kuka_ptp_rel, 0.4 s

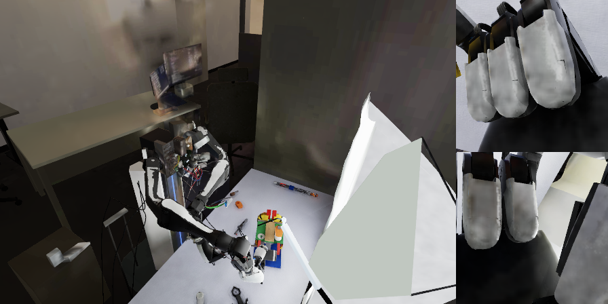R joints -12 -81 115 -159 63 -165, 533 -130 155, 33 93 -19, -10 23 97, 41, tips 33 107 76, 35 40 81, 22 77 10, 38 76 -3, 52 74 -17. L joints 11 -143 104 -151 -85 -66, 383 -140 143, 35 91 -23, 12 -29 -95, 15, tips 33 -89 73, 34 -47 74, 21 -71 12, 35 -70 -1, 51 -70 -13. Camera 782 -809 1092, -45 72 -53, 85 53 0

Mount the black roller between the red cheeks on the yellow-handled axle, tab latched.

R: PTP_REL {A1 -0.11, A2 0.56, A3 -2.41, A4 -0.91, A5 -0.79, A6 2.51}
R: GRIP(0.0)
L: GRIP(0.0)
